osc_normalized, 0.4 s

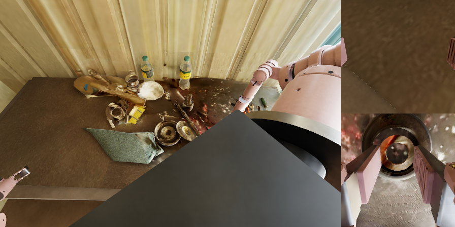R 229 -616 57, 0 -1 -100, 6 -100 1, 30. L 585 435 97, 76 -1 -65, 2 -100 4, 81. Base. Head -35 54. Camera 52 -36 791, 47 -33 -82, -58 -81 0

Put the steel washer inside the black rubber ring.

[-0.027, 0.008, -0.079, 0.000, 0.000, 0.000, 0.39, 0.000, 0.000, 0.000, 0.000, 0.000, 0.000, -1.00, 0.000, 0.000, 0.000, 0.000, 0.000]
